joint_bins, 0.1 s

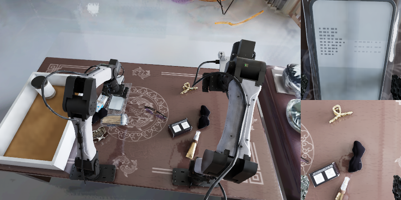R joints -13 77 100 -83 -6 -12, 281 -277 313, 49 -1 -87, -1 -100 0, 94. L joints -7 119 86 -50 0 -1, 414 181 25, 12 -1 -99, -12 -99 0, 93. Camera -158 -44 858, 55 3 -83, 5 -100 -1

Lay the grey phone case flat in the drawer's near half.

128 128 128 128 128 128 255 128 128 127 128 128 128 254
